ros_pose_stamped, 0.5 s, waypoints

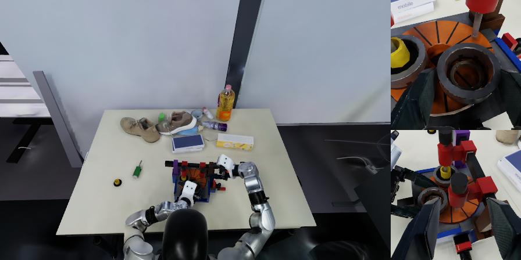R 365 -82 207, 19 84 -50, 98 -21 3, 44. L 327 -16 108, 84 -32 -43, -34 -94 2, 56. Camera -84 -17 987, 66 2 -75, 7 -100 3
right_pose: {position: {x: 0.3645, y: -0.0823, z: 0.2072}, orientation: {x: -0.669, y: -0.549, z: -0.396, w: 0.306}}
right_gripper: {position: 0.0437}
left_pose: {position: {x: 0.3269, y: -0.0162, z: 0.1084}, orientation: {x: 0.834, y: -0.141, z: 0.524, w: 0.103}}
left_gripper: {position: 0.0557}

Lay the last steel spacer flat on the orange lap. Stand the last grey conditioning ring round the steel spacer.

right_pose: {position: {x: 0.3645, y: -0.0823, z: 0.2071}, orientation: {x: -0.669, y: -0.549, z: -0.396, w: 0.306}}
right_gripper: {position: 0.0441}
left_pose: {position: {x: 0.3270, y: -0.0161, z: 0.1048}, orientation: {x: 0.836, y: -0.138, z: 0.521, w: 0.102}}
left_gripper: {position: 0.0143}
